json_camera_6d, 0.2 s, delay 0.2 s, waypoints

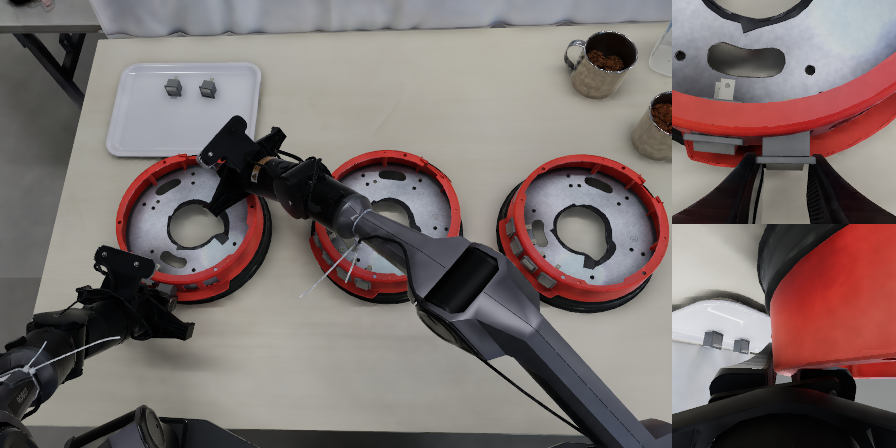R -177 -94 905, -61 -21 76, -60 75 -28, 13. L -252 110 834, 21 -9 97, 94 29 -18, 24. Camera 853, -7 -38 -92
{"right": {"position": [-0.177, -0.094, 0.905], "rotation": [0.516, 0.625, 0.586, -0.598, 0.752, -0.275], "gripper": 0.013}, "left": {"position": [-0.252, 0.110, 0.834], "rotation": [0.269, -0.951, -0.150, 0.940, 0.293, -0.176], "gripper": 0.024}}

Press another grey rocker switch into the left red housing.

{"right": {"position": [-0.177, -0.078, 0.918], "rotation": [0.553, 0.627, 0.548, -0.586, 0.761, -0.279], "gripper": 0.000}, "left": {"position": [-0.247, 0.107, 0.836], "rotation": [0.112, -0.980, -0.164, 0.986, 0.130, -0.103], "gripper": 0.017}}
